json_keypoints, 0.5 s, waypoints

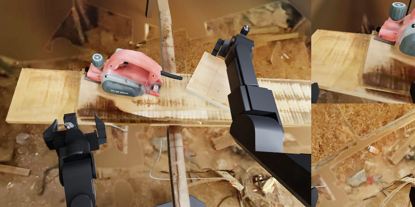R 626 -386 34, 36 -31 -88, -67 -75 0, 99. L 446 224 110, 93 -2 -36, -3 -100 -3, 99. Camera 170 155 694, 42 -24 -87, -28 -95 13
{"right": {"points": [582.9, -347.9, 139.1, 665.6, -341.3, 34.0, 586.2, -430.1, 33.4]}, "left": {"points": [333.7, 226.6, 152.8, 443.9, 165.0, 108.1, 447.6, 283.9, 111.9]}}

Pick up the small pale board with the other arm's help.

{"right": {"points": [550.7, -337.8, 129.6, 632.7, -332.2, 23.9, 551.8, -419.6, 23.5]}, "left": {"points": [333.7, 226.6, 154.9, 443.9, 165.0, 110.2, 447.7, 283.9, 114.1]}}
